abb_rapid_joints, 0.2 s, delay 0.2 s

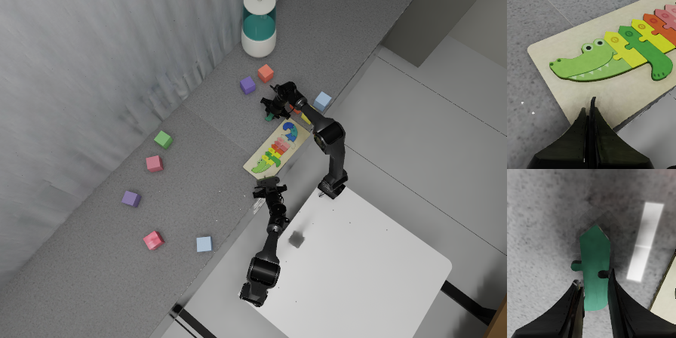R joints -16 111 -90 10 67 66, 403 -374 29, 19 8 -98, -97 -12 -19, 20. L joints -69 104 -60 77 26 -99, 237 -109 17, 63 -45 -63, -61 -79 -5, 0. Camera 80 183 1365, 17 -22 -96, -79 -61 0
T_ROB_R: MoveAbsJ [-16.2,111.0,-90.3,10.0,67.1,66.5], vmax, fine, tool0;
T_ROB_R: g_MoveTo 20.2;
T_ROB_L: MoveAbsJ [-69.4,103.6,-60.1,76.9,25.9,-98.6], vmax, fine, tool0;
T_ROB_L: g_MoveTo 0.0;

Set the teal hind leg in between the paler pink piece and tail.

T_ROB_R: MoveAbsJ [-16.4,109.1,-89.2,9.6,66.4,46.4], vmax, fine, tool0;
T_ROB_R: g_MoveTo 14.1;
T_ROB_L: MoveAbsJ [-69.5,103.9,-60.4,75.2,26.4,-97.3], vmax, fine, tool0;
